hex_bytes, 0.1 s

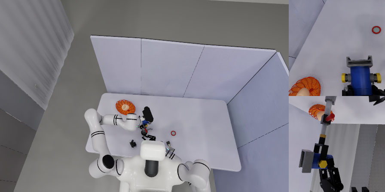R 20 1124 342, -80 1 61, -59 19 -78, 14. L 2 1151 453, 16 93 33, 35 26 -90, 40. Camera 1399, 2 86 50, 100 -2 0

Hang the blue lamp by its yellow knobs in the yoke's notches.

800800800800800800C848048147FC82E7D0756947
